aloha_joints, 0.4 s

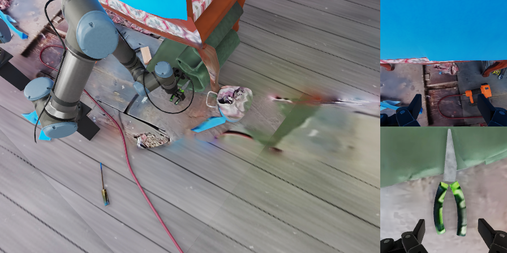R joints -114 -134 -122 -6 94 -24, 434 -624 80, 17 0 -98, 0 -100 0, 85. L joints -46 -53 -111 -87 72 42, 367 357 648, 47 -1 -89, -2 -100 0, 88. Camera -56 -1095 1188, 31 24 -92, 56 -83 -3
[-0.802, -0.921, -1.934, -1.510, 1.260, 0.726, 1.00, -1.988, -2.337, -2.131, -0.112, 1.642, -0.413, 0.97]

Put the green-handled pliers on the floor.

[-0.802, -0.921, -1.934, -1.510, 1.260, 0.726, 1.00, -1.984, -2.413, -2.102, -0.063, 1.642, -0.408, 0.92]
